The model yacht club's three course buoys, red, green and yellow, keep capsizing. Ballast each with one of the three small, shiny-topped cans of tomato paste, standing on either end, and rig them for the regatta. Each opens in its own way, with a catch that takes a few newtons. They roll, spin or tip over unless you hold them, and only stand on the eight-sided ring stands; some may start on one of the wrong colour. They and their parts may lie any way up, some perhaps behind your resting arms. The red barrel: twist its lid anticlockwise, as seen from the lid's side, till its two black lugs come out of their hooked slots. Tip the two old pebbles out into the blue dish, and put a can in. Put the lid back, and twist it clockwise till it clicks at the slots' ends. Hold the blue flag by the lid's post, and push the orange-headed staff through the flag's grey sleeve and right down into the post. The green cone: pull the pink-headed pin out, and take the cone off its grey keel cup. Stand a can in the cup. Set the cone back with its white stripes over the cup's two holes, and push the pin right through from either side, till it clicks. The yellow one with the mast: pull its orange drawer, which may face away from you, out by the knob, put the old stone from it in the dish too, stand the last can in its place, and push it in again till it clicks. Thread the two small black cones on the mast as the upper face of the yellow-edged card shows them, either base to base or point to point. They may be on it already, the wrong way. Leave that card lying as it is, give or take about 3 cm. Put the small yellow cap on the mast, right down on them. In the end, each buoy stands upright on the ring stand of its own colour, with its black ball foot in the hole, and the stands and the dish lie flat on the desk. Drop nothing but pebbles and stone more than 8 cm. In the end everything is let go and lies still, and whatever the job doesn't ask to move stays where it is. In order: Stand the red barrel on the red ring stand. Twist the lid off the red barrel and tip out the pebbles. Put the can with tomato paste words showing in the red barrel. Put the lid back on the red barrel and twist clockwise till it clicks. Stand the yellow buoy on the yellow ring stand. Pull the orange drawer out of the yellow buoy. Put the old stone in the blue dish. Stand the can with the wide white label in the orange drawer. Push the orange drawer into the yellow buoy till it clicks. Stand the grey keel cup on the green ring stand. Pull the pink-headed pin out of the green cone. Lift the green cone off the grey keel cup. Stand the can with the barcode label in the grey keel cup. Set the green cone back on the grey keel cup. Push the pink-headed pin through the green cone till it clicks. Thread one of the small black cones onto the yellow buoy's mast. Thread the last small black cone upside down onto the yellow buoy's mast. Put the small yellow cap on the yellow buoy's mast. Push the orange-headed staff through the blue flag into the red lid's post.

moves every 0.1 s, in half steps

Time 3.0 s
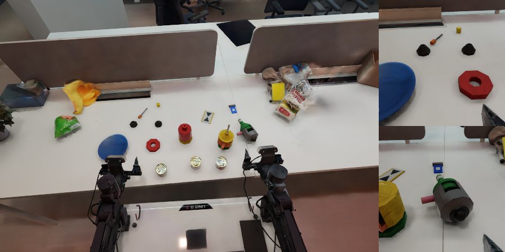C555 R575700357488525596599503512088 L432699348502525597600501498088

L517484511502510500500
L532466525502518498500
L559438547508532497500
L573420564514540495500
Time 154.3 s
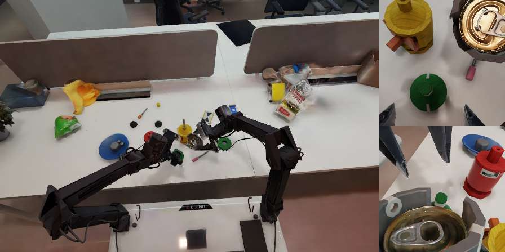C555 R505697362413544476467487594068 L484698353537575555584499445050

L480536498495492510483
L492512501
L498498504
hold
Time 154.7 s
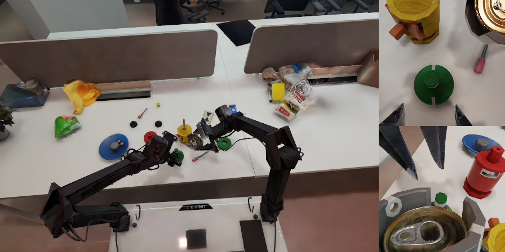C555 R505697362413544476467487594068 L483701353534576555585500447040

hold
L507518517
L514536529
L519546534
L519540534
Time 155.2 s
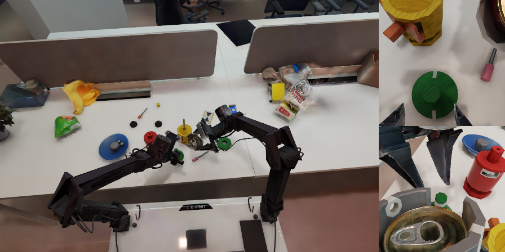C555 R505697362413544476467487594068 L484706357532577555586501448040

L520528528
L517522519
L509510511
L506502504
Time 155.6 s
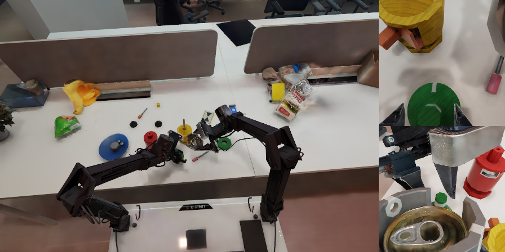C555 R505697362413544476467487594068 L487711361533576556586500449040

L504500500
hold
L502500500500502500460
L502500500500502500460
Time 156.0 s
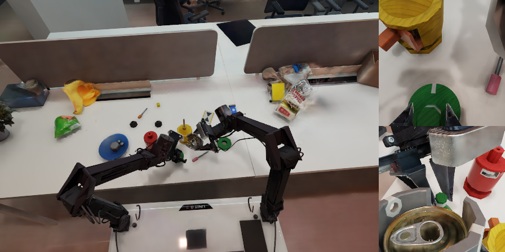C555 R505697362413544476467487594068 L487711361533576556586501448022

L502500498500500500474
L502500500500500500483
L500500500500500500483
L500500500500500500483
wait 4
L500478500
L498454498
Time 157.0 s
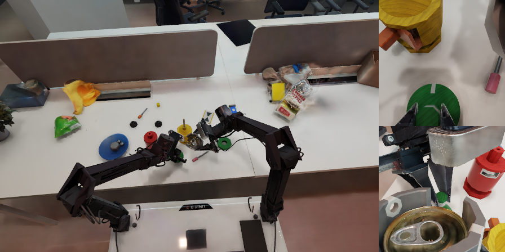C555 R505697362413544476467487594068 L487711361533577555585501448018

R495486516502504502490 L493426489503498492490
R490470531506506504490 L487410483507494487490
R482452551509510507490 L478392470508492481490
R479448559509512507490 L475376464510490477490
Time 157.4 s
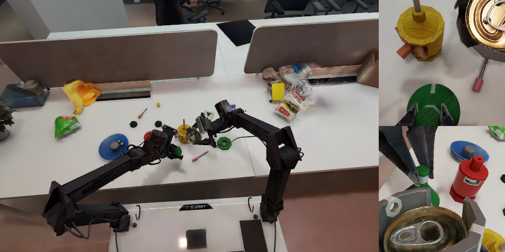C555 R502690368411542481471481594068 L484692358537571560587496451018

R482458551506512504490 L473366460510490475490
R489474541504510502490 L473366458510490475490
R494492524500506498490 L491374483513488465490
R499504514 L509376513517486457490
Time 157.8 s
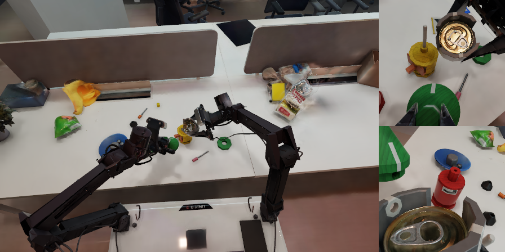C555 R500685374409539486476478595068 L481667353545557568588483456018

R502508506 L540412553522486452490
R502510504 L562438581524488452490
R502508506 L558464575519492461490
R502508506 L542470557516494469490
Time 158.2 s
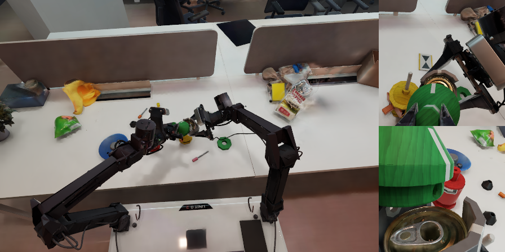C555 R500685374409540486476479595068 L490660365551538577585467460018

R502508506 L522472530514496481490
R500504504 L509478513509498489490
L502484502504500494490
L500488500
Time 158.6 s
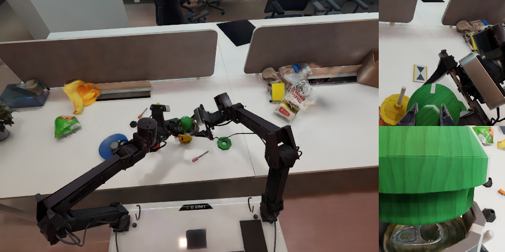C555 R500686375410541486476479595068 L492658368552533579584464459018

L500490500
L500490500
L500490500
L500494500
hold
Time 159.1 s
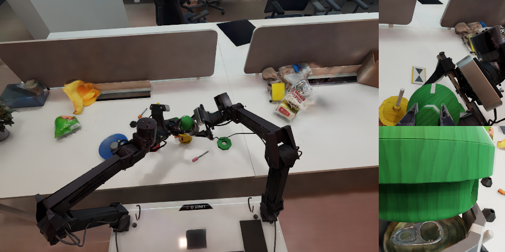C555 R500686375410541487476479595068 L492657368553531579583463459018

hold
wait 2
L502504502
L504510504
L504510504
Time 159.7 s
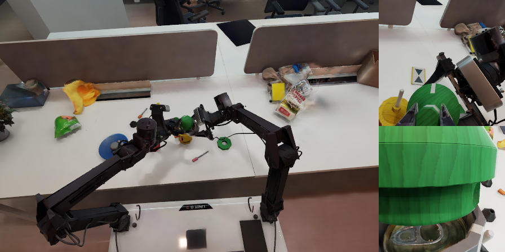C555 R500686375410541487476479595068 L492657368553531579583463459018

L506512504
L506514504
L506512504
L498510502498498502490
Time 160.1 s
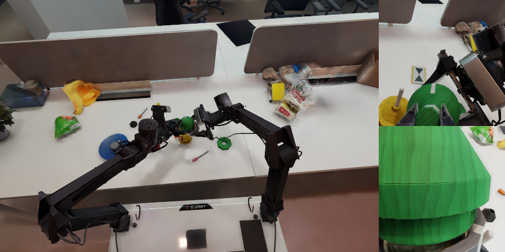C555 R500686375410541487476479595068 L493659369553531579583463459018

L490508501
L490508501
L494508500497498508490
L498506500497498512490
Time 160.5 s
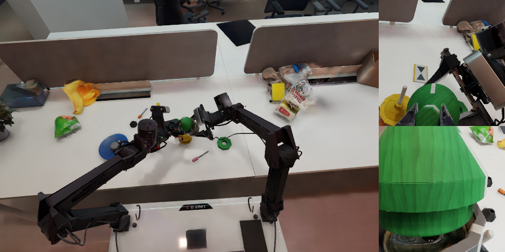C555 R500686375410541487476479595068 L492660369552533579584463460018

L502504502495496516490
L506504504494494520490
L508506505494494522490
L506506502496496522490
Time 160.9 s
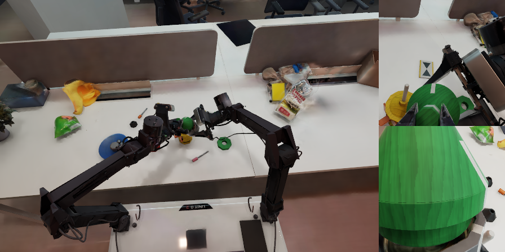C555 R500686375410541487476479595068 L494660369547540579588470462018

L508508505497496516490
L508510505497496514490
L504508504497496510490
L504506504500498506490
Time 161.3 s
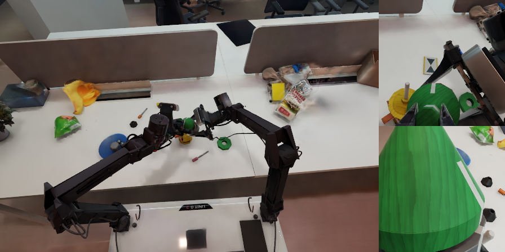C555 R500686375410541487476479595068 L495661370544544578590475464018

L508506505
L508506505
L504502504
hold
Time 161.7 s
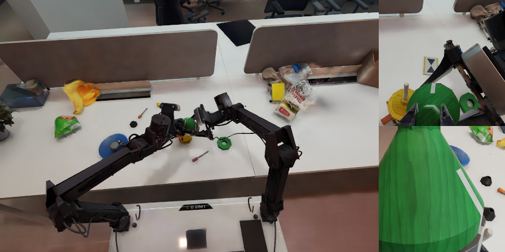C555 R500686375410541487477479595068 L496662370544544579590475464018

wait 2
L502502502500500502521
L502502500500500502521
L500502500500500502517
hold
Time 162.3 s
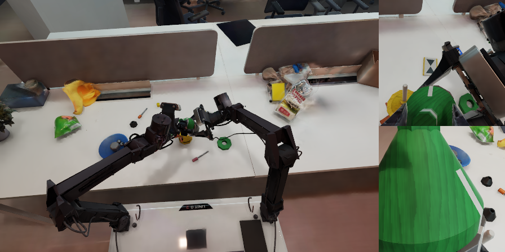C555 R500686375410541487476479595068 L497662371544543579590476463037

hold
hold
hold
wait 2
R513486509500504502490 L489492481
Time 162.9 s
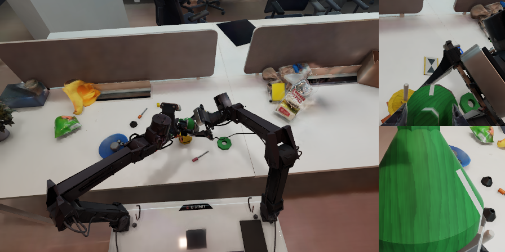C555 R500686375410541487477479595068 L496662370543544579590476464037

R525474520500508502490 L481484462
R534458529500512500490 L486512453497510508500
R541446535500514500490 L493552455493518515500
R536454527500512500490 L509602463486530525500
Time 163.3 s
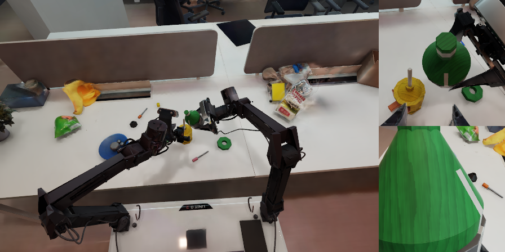C555 R507679382409541494484478596068 L494666363545548575589481459037

R527466518498508500490 L521620468486540529500
R514482505 L526626470486544529500
R506490500 L526626472488542529500
R500498496 L528622472488542529500
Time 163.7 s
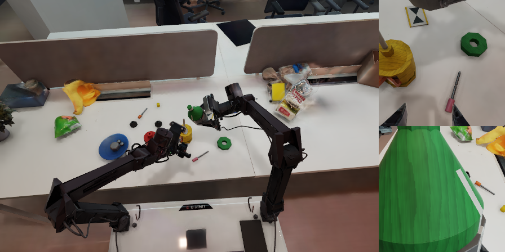C555 R509676384409540496487479597068 L497690358550565557579493439037

R500498496 L528622472488544529500
L524612474490540525500
L520604475490536521500
L516576481493528515500
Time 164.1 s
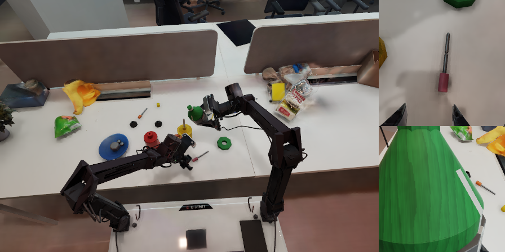C555 R509676383409541496487480597068 L500711353549577540564499423037

L513554483495522512500
L509526489498514504500
L507510492498508500500
L504502494
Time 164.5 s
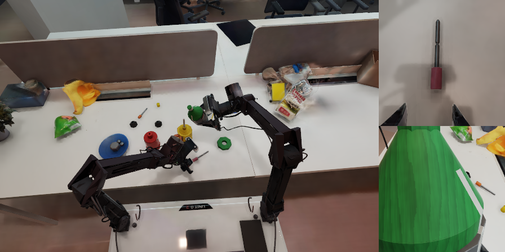C555 R509676383409541496486479597068 L501715352548580536558501419037

L502504494
L502502494
L502502494
L500502496
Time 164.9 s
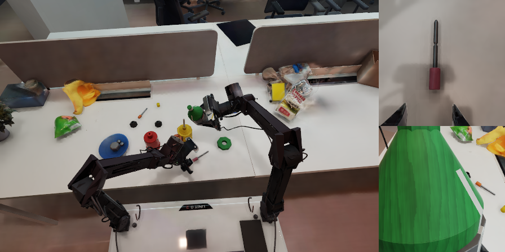C555 R509676383409540496486479597068 L502715352549580535558501418037

L500504498
L500502498
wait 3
L511520507
L523538516
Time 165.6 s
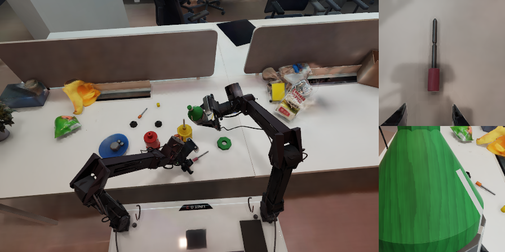C555 R509676383409541496486479597068 L503718352549580534557500418037

L530544520
L532538523
L528524522
L521520518
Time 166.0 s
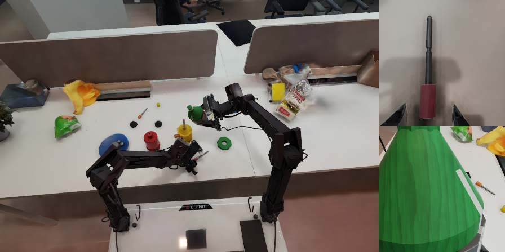C555 R509676383409541496486479597068 L507726354549581533557500418037

L513506513
L505500508
L504496506
L502496504
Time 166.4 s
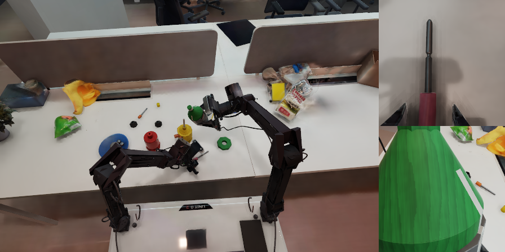C555 R509676383409541496486479597068 L508727356550580534557500418037

L502496504
L502496504
L500498504502498500463
L500500502500500502463
L500500500500500500477
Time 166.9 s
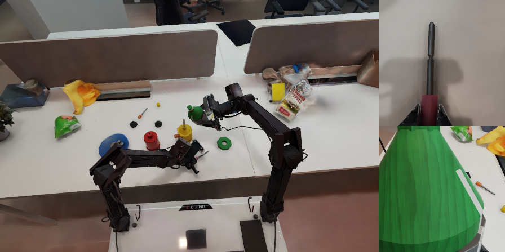C555 R509676383409541496486479597068 L508727356549580535557500418014

L500500500500500500488
L500500500500500500488
L500500500500500500488
L498502500
L498500500
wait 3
R511514519496506500490 L500478500
R521528538490512501490 L500454500
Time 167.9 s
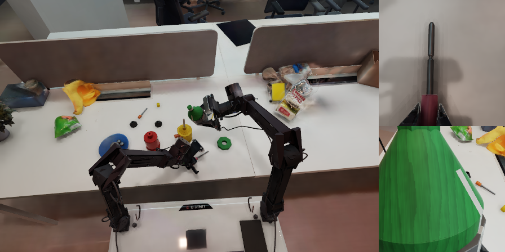C555 R510677384409540497488480597068 L508725356549580534557500418014

R533548561484520501490 L497430510501492492490
R542560576480524502490 L492420519501484482490
R535550563482520503490 L483404533499472468490
R526534548488514503490 L481384543497464456490
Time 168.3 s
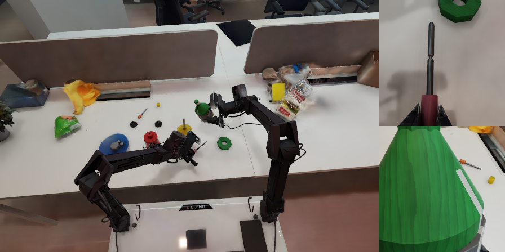C555 R518686396409541505502491600068 L506709361554573542567493426014

R510516523494506504490 L482376547498460450490
R501504510 L484380545500462450490
R498498504 L489406535501470460490
R498498502 L494428528500478470490
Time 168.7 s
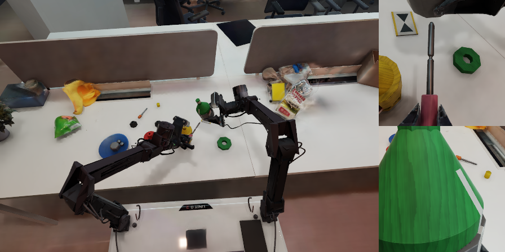C555 R518688398409541507504493600068 L503691368560557555577474442014

L499460514499488482490
L499478508501496492490
L502488504
L502490502
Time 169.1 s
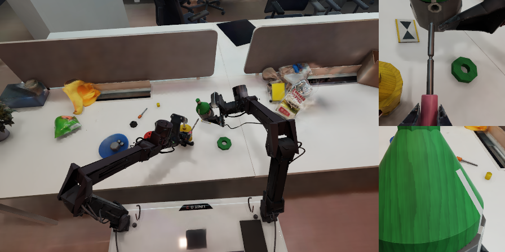C555 R518688398408540506504493600068 L502688370561555557578470445014

L504490502
L504490502
L502494500
hold
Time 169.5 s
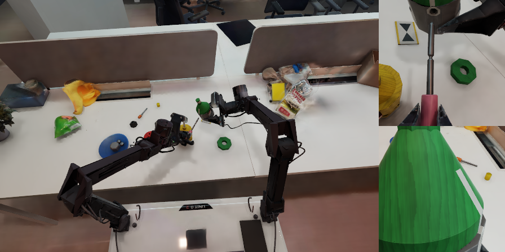C555 R518688398408540506504493600068 L503687370561554558578470445014

hold
L502496506
L503496512502502498490
L503496512
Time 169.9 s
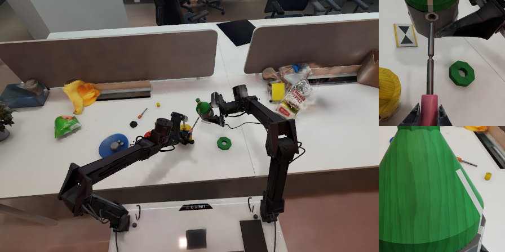C555 R518688398408540506504493600068 L503686371562553557577469444014

L502502506
hold
L506498506
L509496513
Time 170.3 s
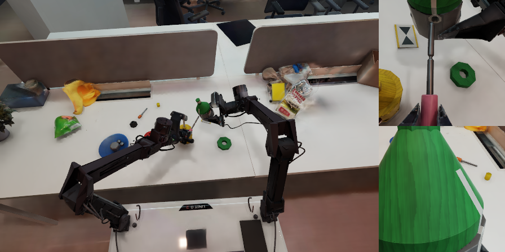C555 R518688398408540506504493600068 L503686372562553558577469445014

L509498511
L507500511
L507498513
L507498511
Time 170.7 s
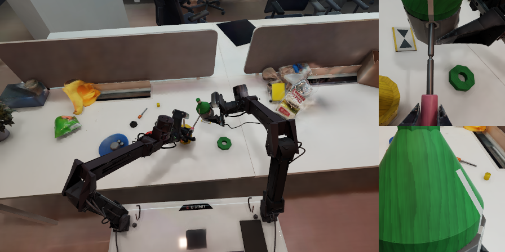C555 R518688398408540507504493600068 L505685373563553557577469444014

L505496512
L505496516
L505498514
L505498512
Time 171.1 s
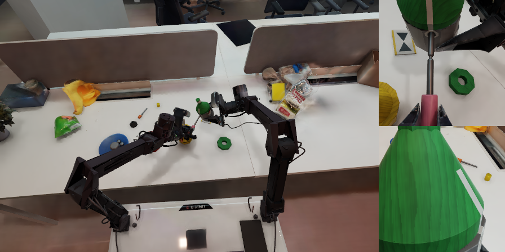C555 R518687398408539506504493600068 L506685375563553557577469444014

L507498513
L505498512
L501500508
L500500504
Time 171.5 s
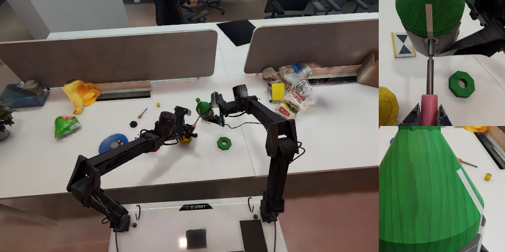C555 R518687398408539506504493600068 L507684377563553557577469444014

hold
hold
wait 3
R498502498498498498490 L503492510504500498490
R494504494 L507484517506500496490
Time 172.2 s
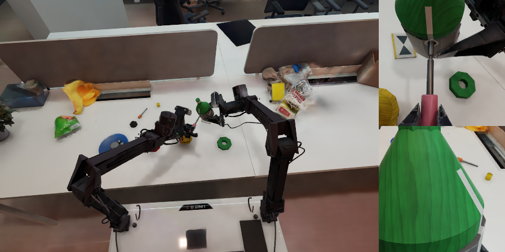C555 R518688398408540506503493600068 L507684377563553557577469444014

R493504489496496500490 L508476521508500495490
R493504487 L510470523508498495490
R493504485496496502490 L512466523511498493490
R491506483494494502490 L512460527513498491490
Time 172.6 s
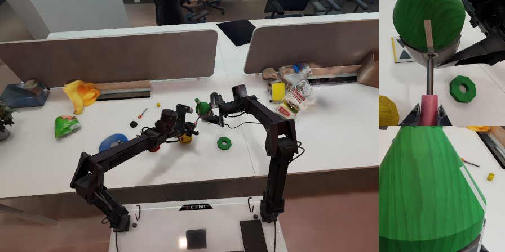C555 R518688397408540505502494600068 L508684380563552557577470443014

R493504487496496502490 L516458531513498491490
R496502494498498502490 L519458536511498493490
R494502494 L521464538508498495490
R493504487 L519470536506500494490
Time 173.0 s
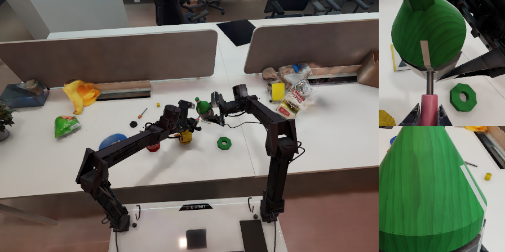C555 R518687398408540506503493600068 L511682384563552558577470444014

R491504483496496500490 L518470531506500494490
R491506483494496500490 L514472525506500496490
R489506483494494502490 L512472523508498495490
R491504485496496502490 L509474517508498495490
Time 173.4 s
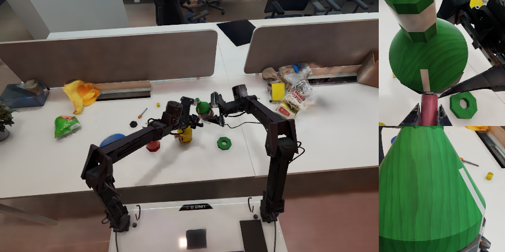C555 R518688398409540505503494600068 L513681388563553557577469444014

R489504483496494502490 L507468517511500493490
R489504481494494502490 L507464519513498493490
R488504479494494502490 L508458521515498491490
R488504479494494502490 L508456523515498491490
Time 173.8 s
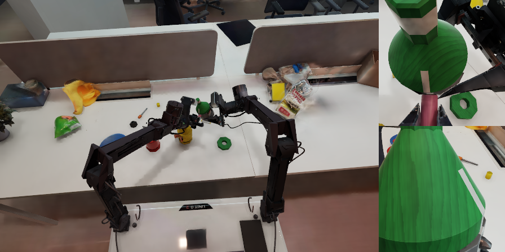C555 R518688398409540506504494600068 L513681388563553557577469444014

R488502479494492504490 L508456521515498491490
R486502477494492504490 L509456519515498491490
R486502477494492504490 L507456519515498491490
R486502477494492504490 L507458519515498491490
R486504477494492504490 L507458519515498491490
R486504477494492504490 L507456519515498491490
R486502477494492504490 L507456519515498491490
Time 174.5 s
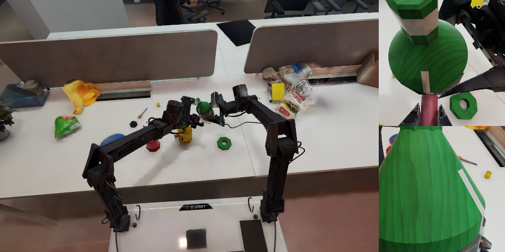C555 R518688398409540506504493600068 L513681388563553557577469444014

R484502477494492504490 L507458519515498491490
R484504477494492504490 L505470512512498495490
R486504477494492504490 L502482506508498499490
R486502477494492504490 L500492502506498500490
R486502477494492504490 L496502500502498504490
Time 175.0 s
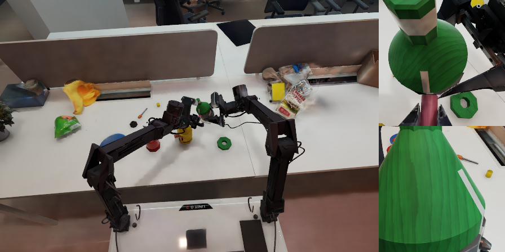C555 R518689398409541506504495600068 L513682388562554556577470444014

R486500479496492504490 L496498502504498502522
R485496481498492506490 L496494504504498500522
R489492487498494506490 L498492504506498498518
R500492500 L500492504
